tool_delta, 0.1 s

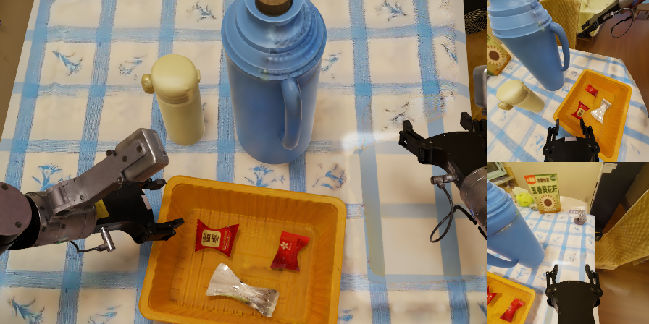R 230 664 316, -10 57 82, 99 0 13, 71. L -138 708 227, 55 77 33, 44 7 -90, 54. Camera 849, -4 93 38, 100 4 0

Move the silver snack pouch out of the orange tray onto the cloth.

L504518507488495515499
